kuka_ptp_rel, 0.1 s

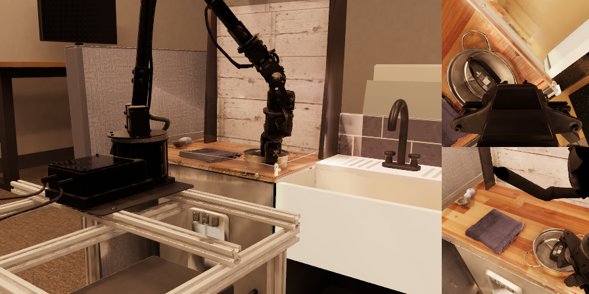R joints -37 7 42 20 42 -4, 217 -128 26, 15 14 -98, -71 -67 -21, 19. Camera -516 -560 203, 79 59 -18, 60 -80 0

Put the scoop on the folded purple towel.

PTP_REL {A1 -0.08, A2 -0.39, A3 -0.08, A4 -0.13, A5 0.32, A6 -0.01}
GRIP(19.6)
